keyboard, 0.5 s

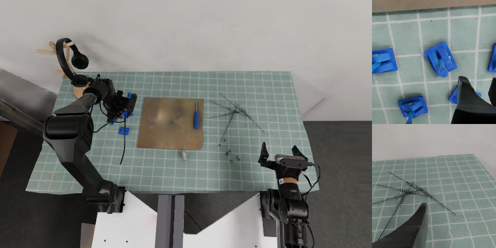R 330 711 203, 11 35 93, 99 0 -11, 100. L -290 838 395, 0 100 1, -18 1 -98, 26. Camera 910, 0 92 38, 100 0 0

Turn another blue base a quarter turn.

L> d1 f6 w18
